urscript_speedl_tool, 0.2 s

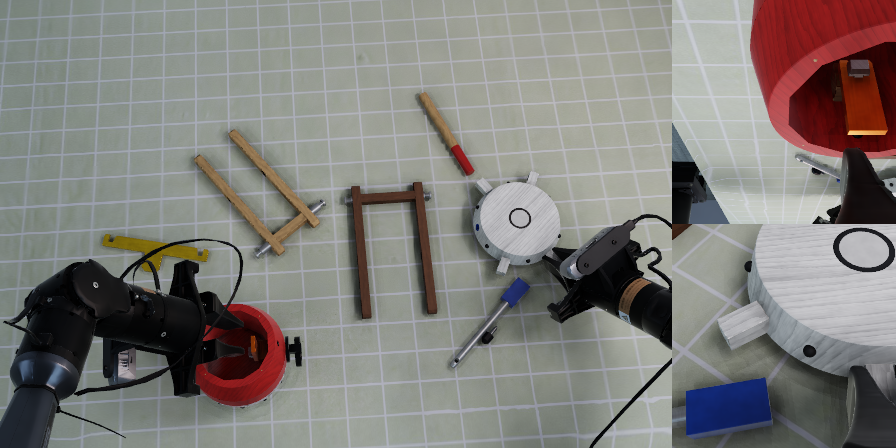R 289 1047 368, -49 64 59, 78 1 63, 11. L -120 938 236, 57 82 4, -7 0 100, 24. Camera 1074, 0 93 37, 100 0 0

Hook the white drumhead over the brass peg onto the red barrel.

speedl(in_tool([0.018, 0.001, -0.013, 0.02, 0.00, 0.00]), a=5) # right
rq_move(255) # right
speedl(in_tool([0.000, 0.000, 0.000, 0.00, 0.00, 0.00]), a=5) # left
rq_move(192) # left
